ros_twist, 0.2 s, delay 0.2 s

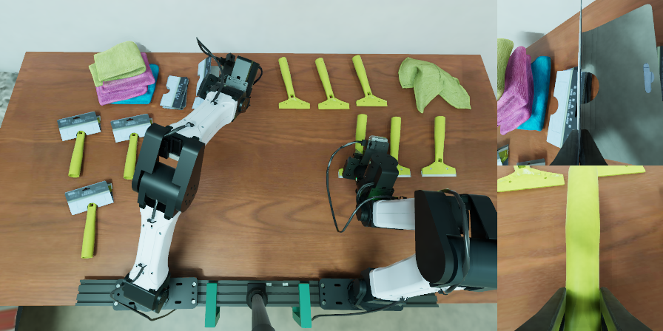R 373 -296 45, 82 -15 -55, -18 -98 0, 22. L 559 153 100, 63 54 -55, 0 -71 -70, 1. Camera 64 34 794, 34 -1 -94, 0 -100 1

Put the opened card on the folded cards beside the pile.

right_twist: {linear: {x: -0.001, y: 0.000, z: -0.002}, angular: {x: 0.00, y: 0.00, z: 0.00}}
right_gripper: {position: 0.000}
left_twist: {linear: {x: 0.002, y: 0.008, z: 0.003}, angular: {x: 0.00, y: 0.00, z: 0.00}}
left_gripper: {position: 0.000}
